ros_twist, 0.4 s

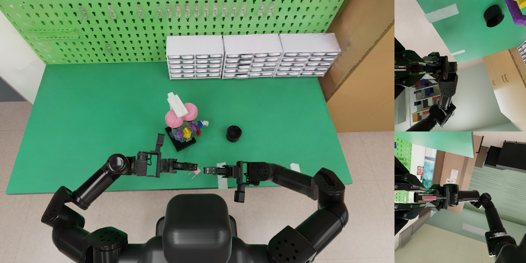R 339 -46 258, -2 96 27, -26 -26 93, 20. L 347 11 277, 3 -97 -26, -25 -26 93, 9. Camera 28 -7 1248, 45 0 -89, 0 -100 0

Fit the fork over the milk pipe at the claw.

right_twist: {linear: {x: -0.001, y: 0.032, z: 0.008}, angular: {x: 0.00, y: 0.00, z: 0.00}}
right_gripper: {position: 0.021}
left_twist: {linear: {x: 0.000, y: 0.000, z: 0.000}, angular: {x: 0.00, y: 0.00, z: 0.00}}
left_gripper: {position: 0.000}
